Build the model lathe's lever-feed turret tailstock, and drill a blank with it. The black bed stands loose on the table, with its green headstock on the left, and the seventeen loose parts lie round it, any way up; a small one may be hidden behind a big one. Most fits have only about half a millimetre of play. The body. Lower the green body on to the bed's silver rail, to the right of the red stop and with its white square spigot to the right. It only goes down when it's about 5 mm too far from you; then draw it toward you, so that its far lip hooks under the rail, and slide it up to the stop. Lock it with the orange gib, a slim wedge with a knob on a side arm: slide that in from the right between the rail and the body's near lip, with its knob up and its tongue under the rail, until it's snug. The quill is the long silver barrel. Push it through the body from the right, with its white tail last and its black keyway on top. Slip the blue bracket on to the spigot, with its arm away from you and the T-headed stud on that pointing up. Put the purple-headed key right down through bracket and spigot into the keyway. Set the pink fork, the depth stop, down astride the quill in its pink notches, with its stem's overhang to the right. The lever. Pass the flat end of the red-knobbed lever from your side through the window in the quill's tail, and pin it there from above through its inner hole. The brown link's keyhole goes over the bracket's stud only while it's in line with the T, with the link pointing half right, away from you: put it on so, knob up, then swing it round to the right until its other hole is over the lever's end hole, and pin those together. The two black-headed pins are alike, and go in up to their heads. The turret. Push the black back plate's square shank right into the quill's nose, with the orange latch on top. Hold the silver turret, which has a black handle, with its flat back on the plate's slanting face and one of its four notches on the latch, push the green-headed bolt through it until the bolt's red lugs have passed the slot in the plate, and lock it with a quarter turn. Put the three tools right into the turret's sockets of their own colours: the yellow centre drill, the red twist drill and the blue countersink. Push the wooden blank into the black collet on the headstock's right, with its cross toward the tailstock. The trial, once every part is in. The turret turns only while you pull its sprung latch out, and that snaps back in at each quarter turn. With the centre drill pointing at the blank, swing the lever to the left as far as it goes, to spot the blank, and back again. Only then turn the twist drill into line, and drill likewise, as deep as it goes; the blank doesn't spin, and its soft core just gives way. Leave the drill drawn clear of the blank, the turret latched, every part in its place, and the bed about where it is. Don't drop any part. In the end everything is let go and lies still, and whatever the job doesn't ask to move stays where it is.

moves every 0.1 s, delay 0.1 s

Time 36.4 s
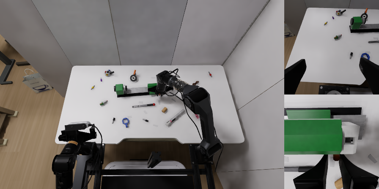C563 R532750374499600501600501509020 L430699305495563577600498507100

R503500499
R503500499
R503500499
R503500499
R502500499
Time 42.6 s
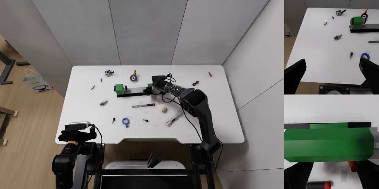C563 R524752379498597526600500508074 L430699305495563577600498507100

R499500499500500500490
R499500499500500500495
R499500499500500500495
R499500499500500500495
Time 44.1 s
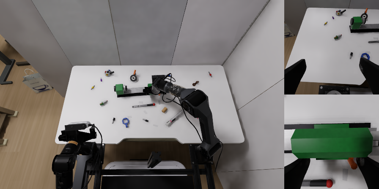C563 R524749378497596527600501507089 L430699305495563577600498507100

R516473463488510504500
R526489447479518508500
R532503438473524509467
R535507438471527510467
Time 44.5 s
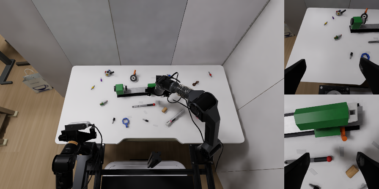C563 R528740366494599514600507494082 L430699305495563577600498507100

R533507442472528510481
R530506445473529510500
R527505449474530509500
R525505451474531509500
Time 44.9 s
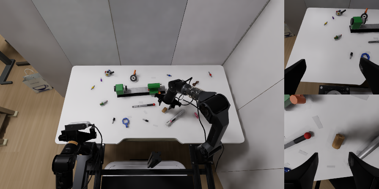C563 R539743347484598487591509460057 L430699305495563577600498507100

R521504458477528507500
R517502464480526506500
R513501473484520505500
R510500478487517504500
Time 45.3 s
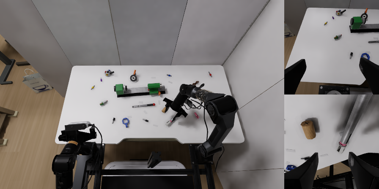C563 R546744334470591471574502432057 L430699305495563577600498507100

R507500484490512503500
R505499488492509503500
R503499493495505502500
R502499495497503501500
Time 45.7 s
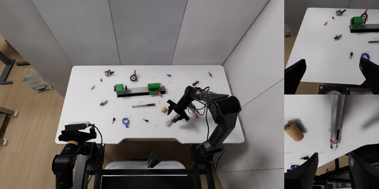C563 R548744330464587467564498423057 L430699305495563577600498507100

R501499496
R501499496
R501499497
R501499497
R501499497
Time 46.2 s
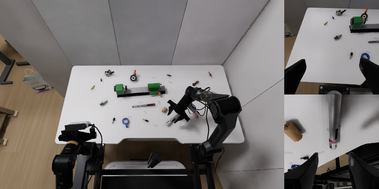C563 R548744329463587467563497422057 L430699305495563577600498507100

R501499498
hold
hold
hold
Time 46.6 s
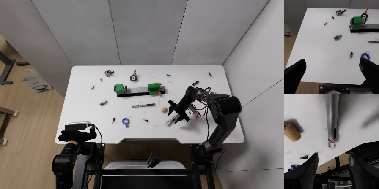C563 R549744329463586466563496422057 L430699305495563577600498507100

hold
R498503499500500500480
R497507499500500500480
R495514497500500500491
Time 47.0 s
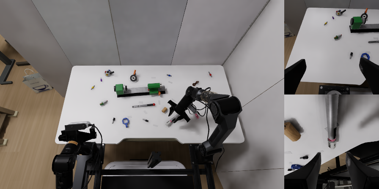C563 R549744328462586466562496422042 L430699305495563577600498507100

R494521497
R492524495
R491525494
R492521495
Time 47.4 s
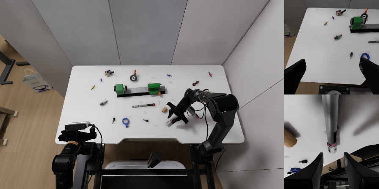C563 R547748327462586466561495421038 L430699305495563577600498507100

R493518496
R495514497
R497511497
R498508498
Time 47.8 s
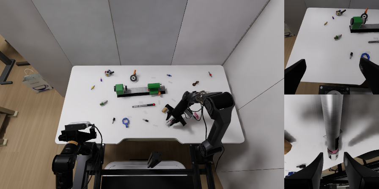C563 R545754326462586466561496421038 L430699305495563577600498507100

R499506499
R499505499
R499504499
R499504499
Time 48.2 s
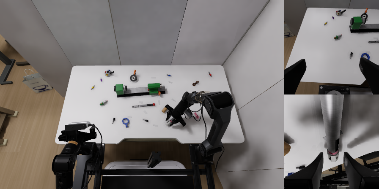C563 R545755326462586466561496421038 L430699305495563577600498507100

R499503499
R500502499
hold
hold
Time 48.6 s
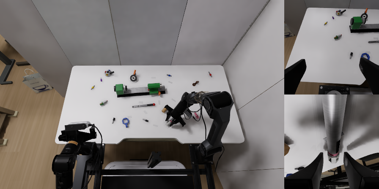C563 R545755325462586466562496421038 L430699305495563577600498507100

R500500500501499500462
R500500500501499500462
R500500500500500500478
R500500500500500501480
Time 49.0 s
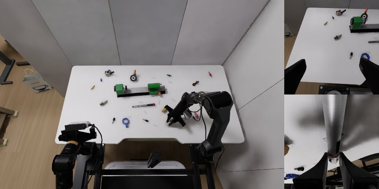C563 R545756325462586466562496422021 L430699305495563577600498507100

R500500500500500500479
R500500500500500500479
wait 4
R501492501501499500490
R501483501
R504480507506491499490
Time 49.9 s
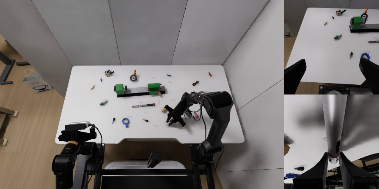C563 R545755325462586467562497422021 L430699305495563577600498507100

R507479513510484497490
R511482522516475494490
R513483528519470492490
R515485531520468490490
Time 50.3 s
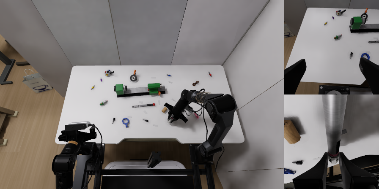C563 R547750329471591471576503435021 L430699305495563577600498507100

R516485532520466489490
R516486533519465488490
R517486534519465487490
R517485536518465486490
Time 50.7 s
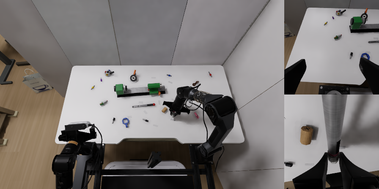C563 R552747339491598483595503469021 L430699305495563577600498507100

R517485537518465485490
R516484539517465484490
R516484541516465483490
R516484543515466482490
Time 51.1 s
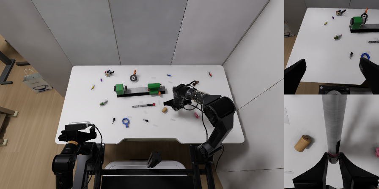C563 R558744348511599500599489508021 L430699305495563577600498507100

R516484543515466481490
R516485543513466479490
R515485544512466478490
R514485545511467477490
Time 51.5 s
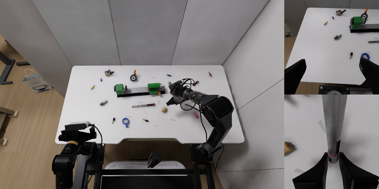C563 R564741359529594519584465541021 L430699305495563577600498507100

R514485545510467477490
R514484546509467476490
R514484546508468475490
R516485546507469474490
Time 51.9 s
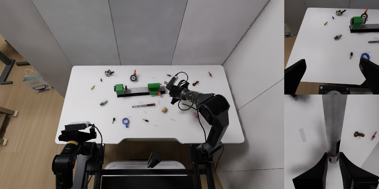C563 R568739371539584538557446562021 L430699305495563577600498507100

R517486546506470474490
R517489542505473476490
R516492538504477478490
R509502527504484485490
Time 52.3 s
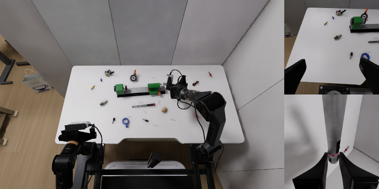C563 R574737385545568558510432572021 L430699305495563577600498507100

R502511518503491491490
R496509510503496497490
R492502506503499500490
R494495505504501501490
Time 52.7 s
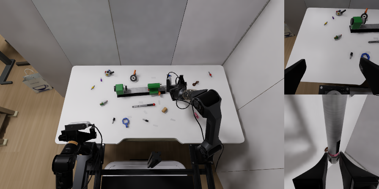C563 R575741389545563563493432573021 L430699305495563577600498507100

R495493506504501501490
R497492506504501501490
R499491507504502501490
R499490507504502501490
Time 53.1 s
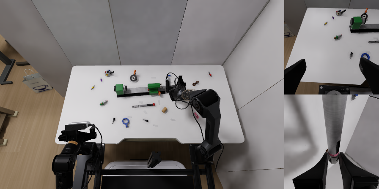C563 R573742389544564563493432573021 L430699305495563577600498507100

R499491507504501501490
R500492505503501500490
R500494503
R500495502
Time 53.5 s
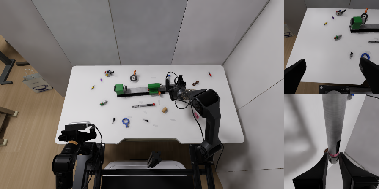C563 R573741390545562564494431572021 L430699305495563577600498507100

R500497501
R500498501
R500498501
hold
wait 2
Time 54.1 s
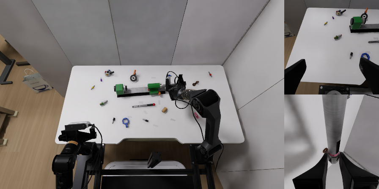C563 R573740390545562564494430571021 L430699305495563577600498507100

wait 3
R500500501500500501490
R499500501
R497500501
R496500500
R496501500
R497502499
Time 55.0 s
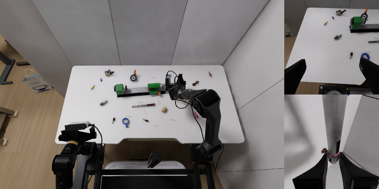C563 R573740391544561565494429571021 L430699305495563577600498507100

R498502498
R499502498
R499502498
R499502498
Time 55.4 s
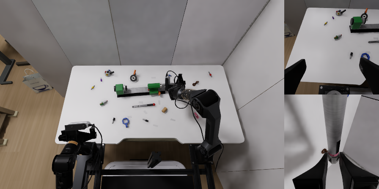C563 R572739391544561565494429570021 L430699305495563577600498507100

R499502499
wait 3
R499501500
R498501500
R497501500
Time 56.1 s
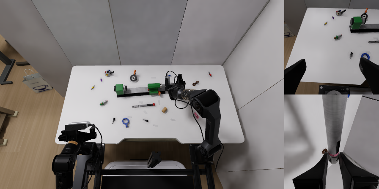C563 R572740391544562565494430571021 L430699305495563577600498507100

R496501500
R495502499
R493501499
R493501499
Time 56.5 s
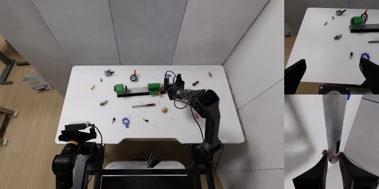C563 R570740391544562565494430571021 L430699305495563577600498507100

R493501499
R493501499
R494501499
R494500499
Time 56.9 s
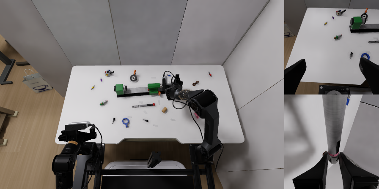C563 R568740391544562565494430571021 L430699305495563577600498507100

R493501499
R494501500
R493501499
R493501499
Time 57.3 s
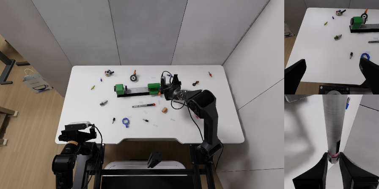C563 R565740391544562565494430571021 L430699305495563577600498507100

R494501499
R494500499
R494500499
R494501500
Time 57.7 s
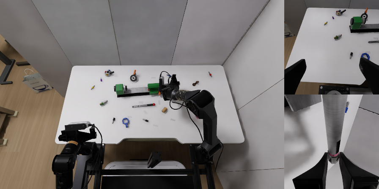C563 R562740390544562565494430571021 L430699305495563577600498507100

R493501500
R493501499
R493501500
R492501500
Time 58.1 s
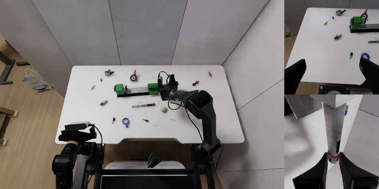C563 R560740390544562565494430571021 L430699305495563577600498507100

R493501499
R493501500
R493501500
R493501500
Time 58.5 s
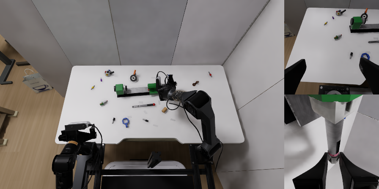C563 R557740390544562565494430571021 L430699305495563577600498507100

R493501500
R492501500
R491501500
R492501500
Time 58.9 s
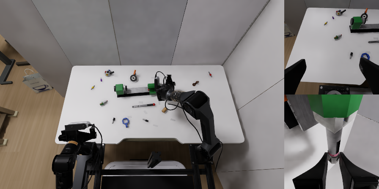C563 R555740390544562565494430571021 L430699305495563577600498507100

R492501500
R492501500
R493501500
R492501500
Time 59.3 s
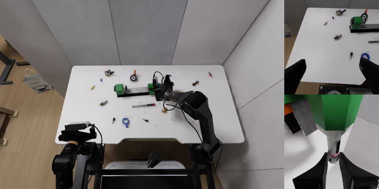C563 R552740389545562565494430571021 L430699305495563577600498507100

R492501500
R492501500
R492501500
R491501500
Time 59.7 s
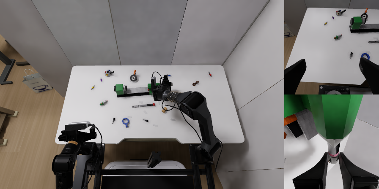C563 R550740389545562565494430571021 L430699305495563577600498507100

R492501500
R493501500
R495501500
R496501500
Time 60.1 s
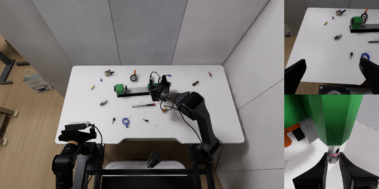C563 R547740389545562565494430571021 L430699305495563577600498507100

R497501500
R498501500
hold
hold
